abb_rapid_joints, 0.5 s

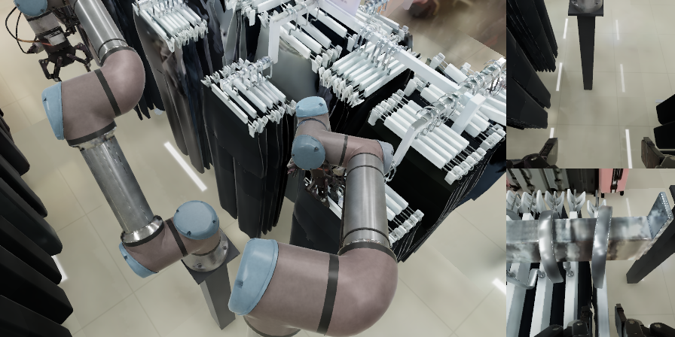R joints 128 -79 99 -93 -110 -48, 344 80 1144, 0 -42 -91, -100 0 0, 30. L joints 173 -55 48 -59 -93 -6, -41 875 1231, 0 -42 -91, -100 -1 0, 88. Camera -163 -208 2127, 34 43 -84, 79 -62 0
T_ROB_R: MoveAbsJ [128.5,-78.9,98.5,-92.8,-109.7,-47.9], vmax, fine, tool0;
T_ROB_R: g_MoveTo 29.8;
T_ROB_L: MoveAbsJ [172.7,-54.5,48.4,-58.7,-93.1,-6.5], vmax, fine, tool0;
T_ROB_L: g_MoveTo 87.6;

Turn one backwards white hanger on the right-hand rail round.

T_ROB_R: MoveAbsJ [128.3,-78.8,99.6,-94.0,-109.7,-48.1], vmax, fine, tool0;
T_ROB_R: g_MoveTo 29.3;
